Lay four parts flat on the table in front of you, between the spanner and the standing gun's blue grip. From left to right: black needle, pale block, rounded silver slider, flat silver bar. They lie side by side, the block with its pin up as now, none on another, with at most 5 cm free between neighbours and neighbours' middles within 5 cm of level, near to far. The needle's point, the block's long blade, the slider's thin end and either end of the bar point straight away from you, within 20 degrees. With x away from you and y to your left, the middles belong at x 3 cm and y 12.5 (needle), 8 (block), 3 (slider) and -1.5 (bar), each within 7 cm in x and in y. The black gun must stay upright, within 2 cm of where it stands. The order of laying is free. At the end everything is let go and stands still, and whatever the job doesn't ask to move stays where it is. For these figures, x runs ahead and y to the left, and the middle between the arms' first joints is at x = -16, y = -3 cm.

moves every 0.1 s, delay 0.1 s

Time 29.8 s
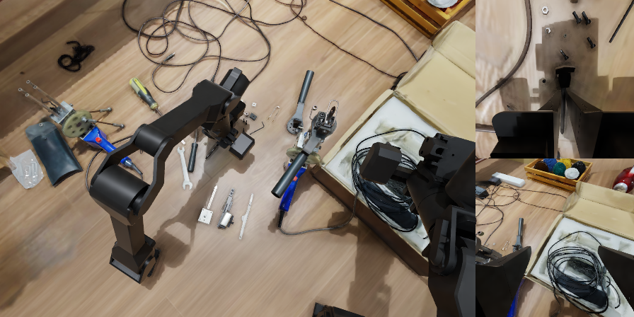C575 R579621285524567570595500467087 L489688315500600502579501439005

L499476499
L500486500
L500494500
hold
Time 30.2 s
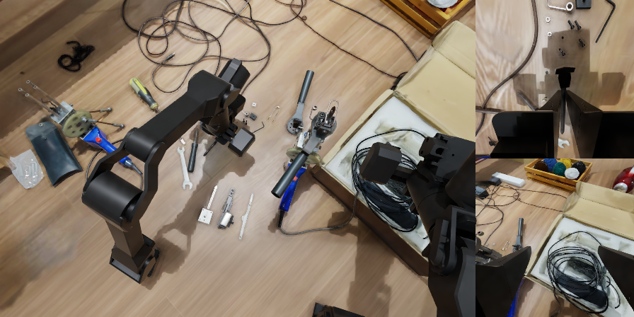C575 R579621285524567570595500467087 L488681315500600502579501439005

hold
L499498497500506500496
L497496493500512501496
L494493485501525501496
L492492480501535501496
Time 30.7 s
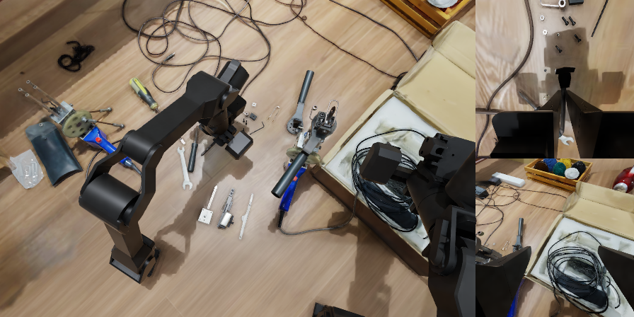C575 R579621285524567570595500467087 L488680313500600502571501430005

L490495475501544502496
L489498473501547502496
L488500471501549502496
L490501472501550502496
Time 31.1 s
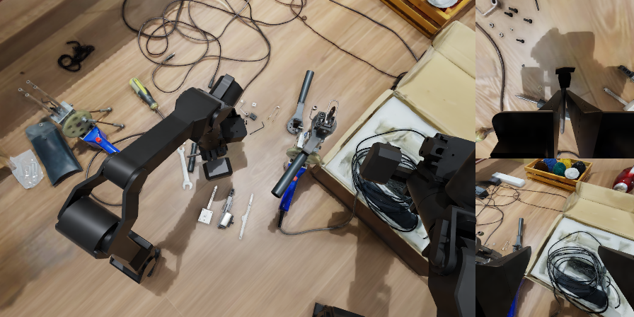C575 R579621285524567570595500467087 L485678303501600502519502402005

L489502472501550502496
L489501472502550502496
L489501471502550501496
L489502471501550502496
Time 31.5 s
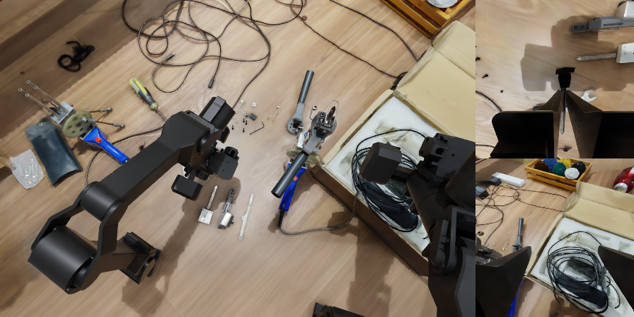C575 R579621285524567570595500467087 L481678291502600502451503413005

L489501472501550502496
L489501472501550502496
L489504472501549502496
L489506472501549502496
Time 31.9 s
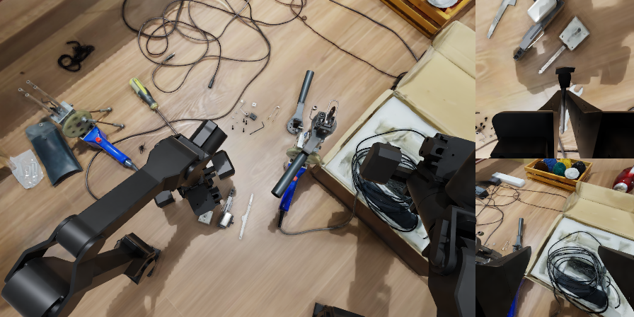C575 R579621285524567570595500467087 L477678279503600502406503465005

L490510476501543501496
L492514479501538501496
L495517486501525501496
L498518492501515500496
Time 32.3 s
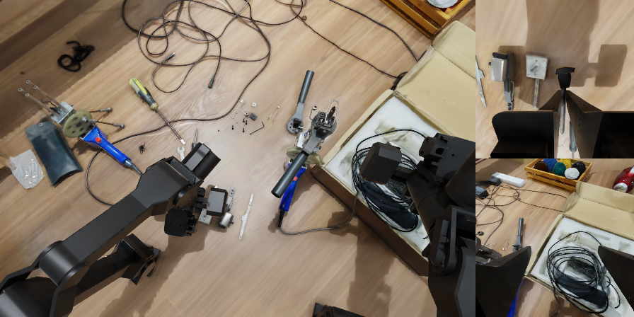C575 R579621285524567570595500467087 L473683269503600501402503521005

L499517497500505500496
L500515499
L500511500
L500508500
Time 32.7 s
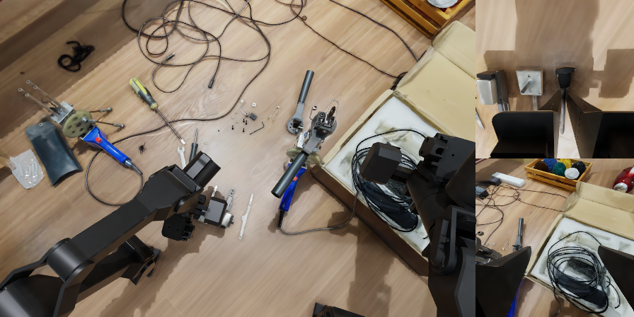C575 R579621285524567570595500467087 L473689268503600501404503529005

L500504500
hold
hold
hold
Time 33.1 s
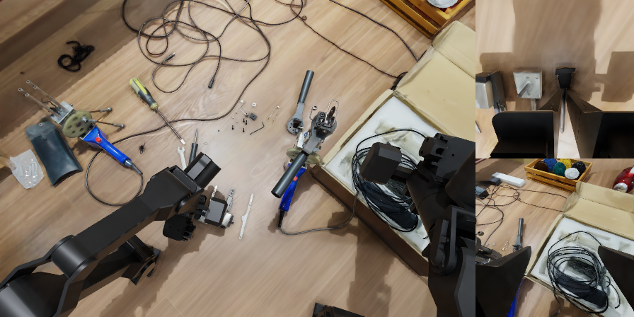C575 R579621285524567570595500467087 L473690268503600501404503529005

hold
hold
L500500500500500500514
L500500500500500500513
L500500500500500500512
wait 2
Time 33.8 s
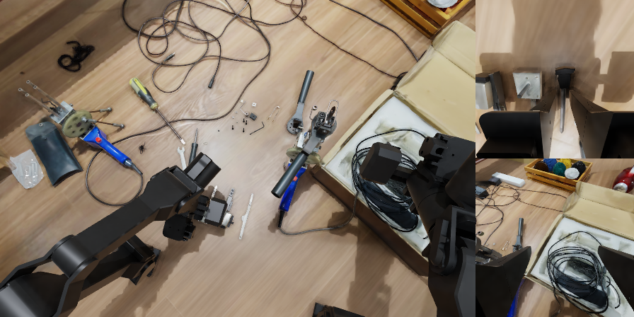C575 R579621285524567570595500467087 L473690268503600501404503529017

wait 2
L500494500
L500488500
L499478501
L497472500
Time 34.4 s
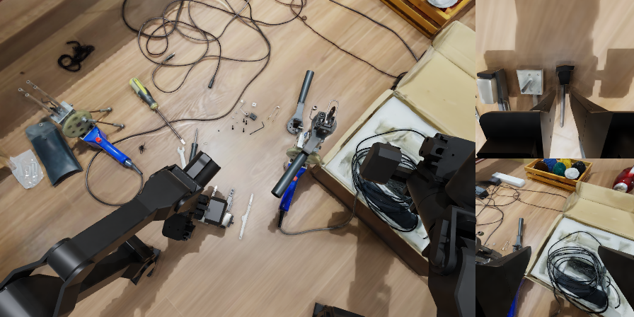C575 R579621285524567570595500467087 L473687268503600501404503529017

L489467502501500500540
L482465504501500500540
L477468506500501500529
L476472507500501501507
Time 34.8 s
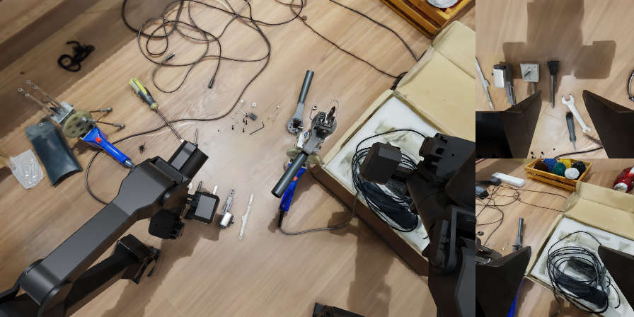C575 R579621285524567570595500467087 L468674269503600501404502529057

L480479506
L486485504
L493493502
L498497501
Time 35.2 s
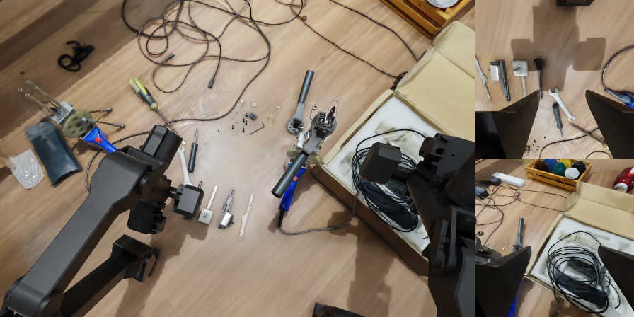C575 R579621285524567570595500467087 L461667271503600501404502529060

hold
hold
hold
hold
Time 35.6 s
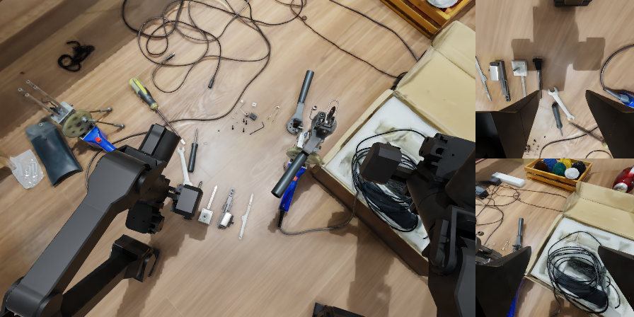C575 R579621285524567570595500467087 L460667271503600501405502530060

hold
hold
hold
hold
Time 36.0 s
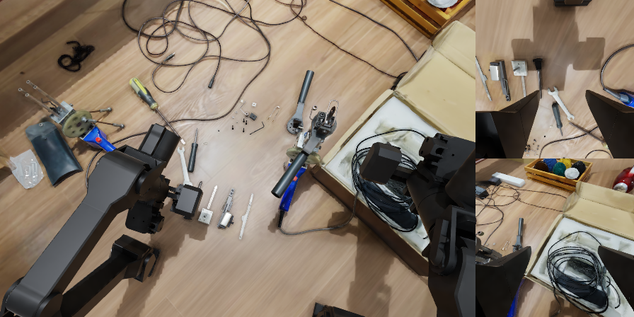C575 R579621285524567570595500467087 L460667271503600501405502530060

hold
hold
hold
hold
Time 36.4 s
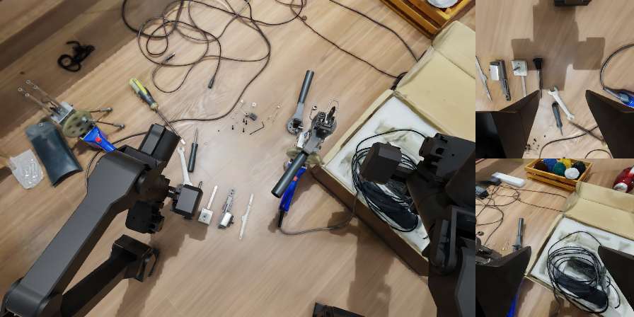C575 R579621285524567570595500467087 L460667271503600501405502530060

done
